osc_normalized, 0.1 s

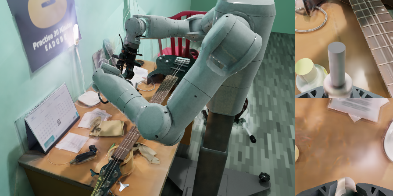R 465 -118 142, 19 33 -92, 98 -10 17, 18. L 364 -18 132, -14 -72 -68, -96 27 -9, 15. Camera 6 866 775, 26 -78 -57, -95 -32 0

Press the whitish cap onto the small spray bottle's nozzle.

[0.000, 0.000, 0.000, 0.000, 0.000, 0.000, 1.00, 0.069, 0.042, -0.023, 0.021, -0.051, -0.011, 1.00]
